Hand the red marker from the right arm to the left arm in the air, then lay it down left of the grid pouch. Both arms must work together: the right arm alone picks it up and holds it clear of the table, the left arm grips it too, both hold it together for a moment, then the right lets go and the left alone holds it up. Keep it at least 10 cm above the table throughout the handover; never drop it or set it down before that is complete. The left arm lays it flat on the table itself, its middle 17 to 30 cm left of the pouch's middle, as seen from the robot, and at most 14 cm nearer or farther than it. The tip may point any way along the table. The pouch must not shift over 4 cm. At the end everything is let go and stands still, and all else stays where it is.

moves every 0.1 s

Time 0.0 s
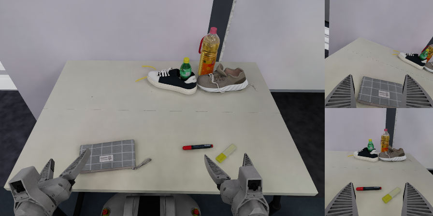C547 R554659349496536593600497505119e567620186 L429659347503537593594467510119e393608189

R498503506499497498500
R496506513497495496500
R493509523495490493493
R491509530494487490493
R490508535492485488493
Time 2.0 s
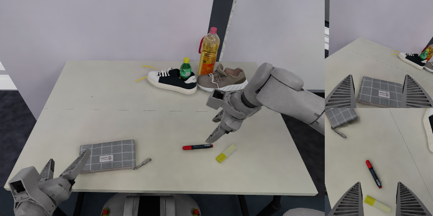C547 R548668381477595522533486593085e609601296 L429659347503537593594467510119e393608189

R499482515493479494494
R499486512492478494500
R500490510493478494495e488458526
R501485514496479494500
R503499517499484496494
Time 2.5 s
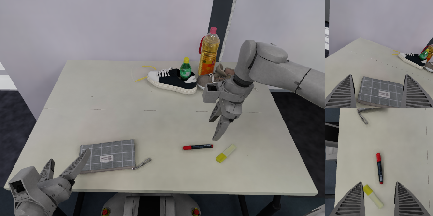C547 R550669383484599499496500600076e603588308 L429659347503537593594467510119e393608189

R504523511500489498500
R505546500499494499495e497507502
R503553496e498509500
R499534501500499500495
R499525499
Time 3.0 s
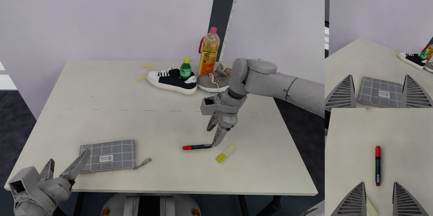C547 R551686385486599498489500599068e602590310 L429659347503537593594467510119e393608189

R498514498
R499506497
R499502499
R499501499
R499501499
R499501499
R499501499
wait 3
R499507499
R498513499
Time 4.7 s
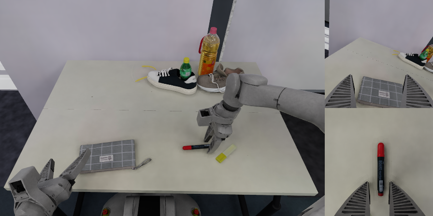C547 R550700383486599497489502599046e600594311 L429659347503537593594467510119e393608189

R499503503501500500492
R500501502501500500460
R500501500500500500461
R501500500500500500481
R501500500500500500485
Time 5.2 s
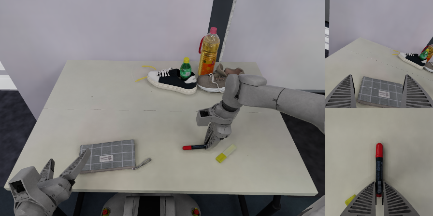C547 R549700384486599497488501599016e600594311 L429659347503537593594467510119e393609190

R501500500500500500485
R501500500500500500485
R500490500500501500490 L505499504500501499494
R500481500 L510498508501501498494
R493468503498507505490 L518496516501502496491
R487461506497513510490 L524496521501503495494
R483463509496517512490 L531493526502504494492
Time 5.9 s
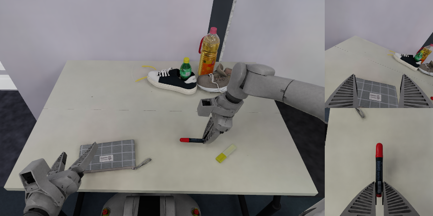C547 R546690384478598496497504600016e601591311 L436658352507536593592462507106e392617195

R479467509495519514490e501491501 L534492528503504493495
R473471509494520515490e499494502 L535491530503504493491
R471472513495520514490 L534491530503504494494e497538543
R466477512495519514490 L534489530503504494492e499535544
R465483510494519513490 L534489530503504494495
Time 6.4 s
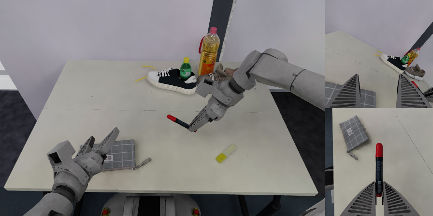C547 R528674389449586499531519593016e600590311 L456654367519530593586449499091e392638215

R463486509493519513490 L533490530503504494491
R461487509494518514490 L532491531503504493494
R461488508494518514490 L532491531502504493491
R463489507493518513490 L533491531502504492494
R464489507493517513490e499522496 L532491532503504492492
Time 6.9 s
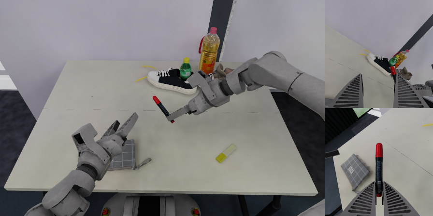C547 R507664395430570512552538576015e599596311 L473651381530524592579439490075e398651234

R464488507494517513490e500524493 L532492532503505491495
R471496500493515511490 L526493530503505491491
R477494501494513509490 L520495527503504492494
R483491504497510507490 L513497519502503493492
R489492503499506505490 L508498513501502495494
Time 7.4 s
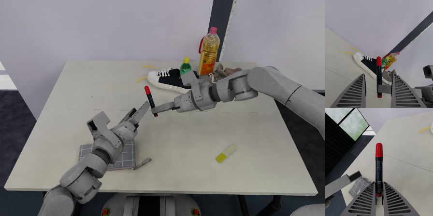C547 R494660397423559523560554559015e600603308 L484650393539516591570430482061e403656246

R495495502499503503490 L504499507
R499497501 L502499503
L502499500
hold
R500498501
R500498501
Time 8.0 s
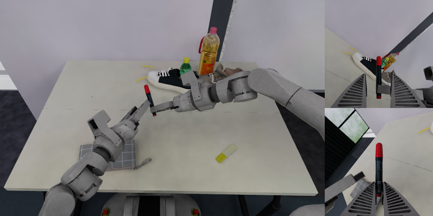C547 R493659397422558524560556558015e601603307 L484649394539515591569430482059e404656247

hold
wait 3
L503501508
L506503515
L509503522500500500493
L510503526500500500493
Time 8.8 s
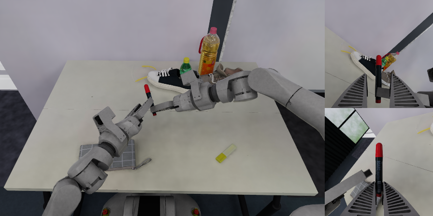C547 R493659398422558524560556558015e601603307 L488651400540515590568428482054e406658253

L507502524501500501491
L506501520501500501494
L504501514500500501490
L502500510500500501493
L501501505500500501460
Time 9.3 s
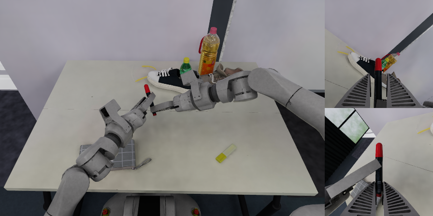C547 R493659398422558524560556558015e601603307 L491652408541515590568429482028e409658261

L500502502500499501461
L500501500500500501482
L500501500500500500484
L499501500500500500484
L499501500500500500484
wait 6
R500500500500500500520
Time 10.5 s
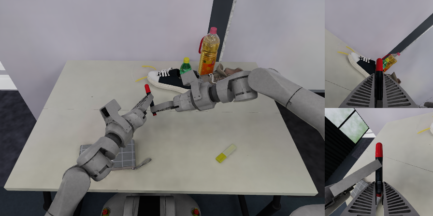C547 R493659398422558524560556558015e601603307 L491652408540515590568429482016e409658261

R500500500500500500520
R500500500500500500517
hold
hold
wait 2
R505496498
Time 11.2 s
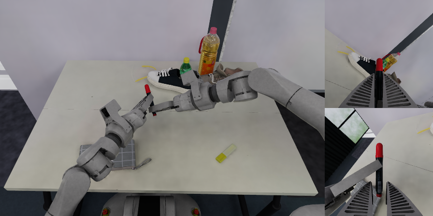C547 R493659398422558524560556558033e601603307 L491652408540515590568429482016e409658261

R511492496
R523487495
R531484494
R538486494501500499532 L492499498499500503490
R541488494501500499532 L483499496498501505490
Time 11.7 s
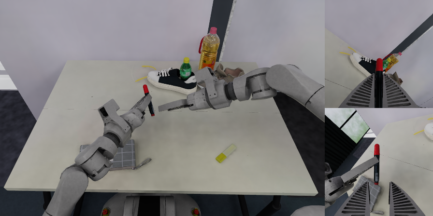C547 R504653394422558524559556558048e606600302 L489652408540517590569430483016e409658261

R537491495501501499540 L471498492496503507490
R533492496500501499533 L461500489494503510490
R524494497500501500520e505501491 L452503486493503513490
R518495500501501500506e503502493 L448504485492504513490
R510506496 L446507485492505514490
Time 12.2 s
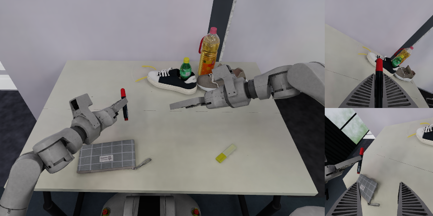C547 R517648392422557525559556558094e610598296 L464653402539535585580441487016e391649259

R505504498 L446509485493505515490
R503503499 L444513486492504515490
R503502499 L443516486491504514490
R502502499 L442518487492504514490
R502502499 L442521486492504514490
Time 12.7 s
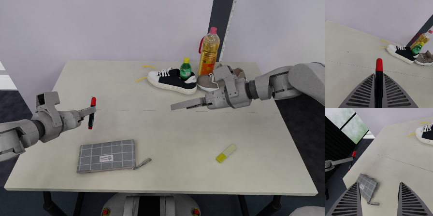C547 R518649392422557525559556558094e610598296 L433660395533555576591461488016e375632258

R502502500 L446525485491504514490
R502502500 L447527485490504515490e474452498
L449529486490504515490e476448500
L447531487490504516490
L450537488490504516490
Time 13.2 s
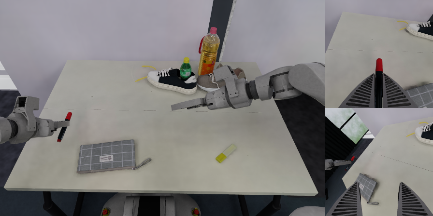C547 R518649392422557525560555558094e610598296 L407674389521574564598483487016e365613259

L456540488489504516490e491457513
L465539491491503514490e493461513
L467536496494502512490
L481531497497502506490
L489524501
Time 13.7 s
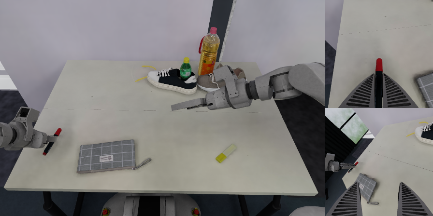C547 R518649392422557525559555558094e610598296 L392692385510584554599500483016e363602264

Re498505502 L496522499
Re498505502 L499519498
R499504499 L500512499
L501509499
R500496503 L501505499
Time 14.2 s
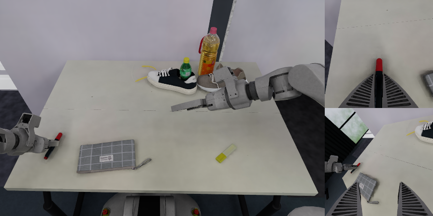C547 R518650392422558524559556558094e610600296 L391699385509584554599500483016e363603264

R500497502 L501503499
hold
hold
hold
hold
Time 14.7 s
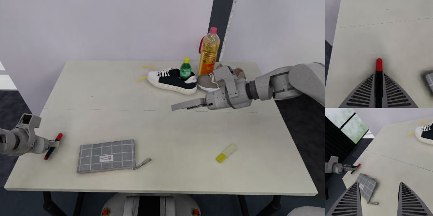C547 R518649392422557525559556558094e609600296 L391700385510584554599500483016e363604264

L500501500500500501520
L500500500500500501520
L501499500500500501518
L501500500
hold
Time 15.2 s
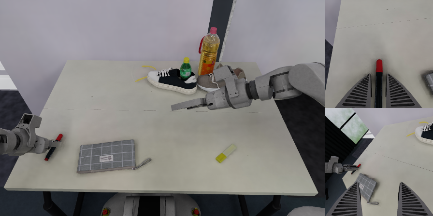C547 R518649392422557525559556558094e609600296 L391700385509584554599501483034e363604264

hold
hold
L501490499
L500481498
L497466495500500500531
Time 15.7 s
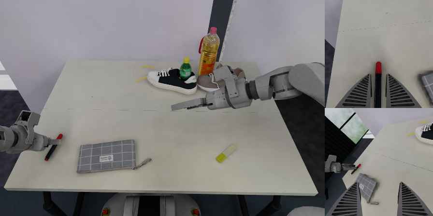C547 R518649392422557525559556558094e609600296 L391693384509584554599500483041e363602263

L497460489499500500531
L496463486499500501540
L496468485499501501533
L498478488499501501520
L498486492499500501506e499485495
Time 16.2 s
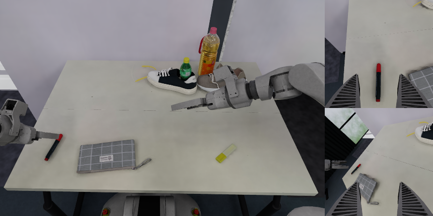C547 R518649392422557525559556558094e609600296 L390676379509584553598500483094e362597259

L499492497e499487497
L498499499
hold
hold
hold
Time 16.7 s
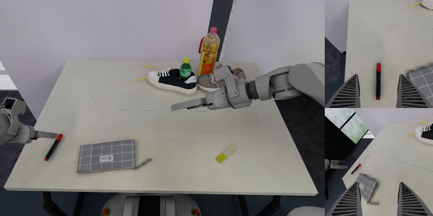C547 R518649392422557525559556558094e609600296 L390675378509584553598500483094e361594258

hold
hold
hold
hold
hold
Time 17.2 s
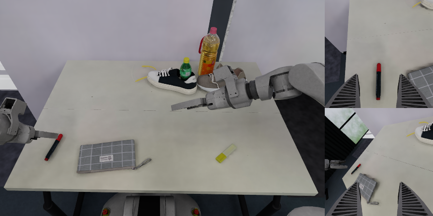C547 R518649392422557525559556558094e609600296 L390675379509584553599501483094e361594258

hold
hold
hold
hold
hold
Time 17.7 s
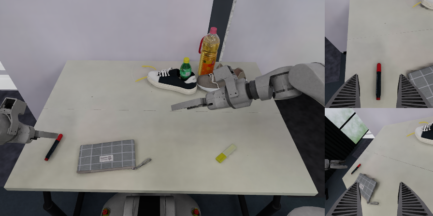C547 R518649392422557525559556558094e609600296 L390675379509584553599501483094e361594258

done
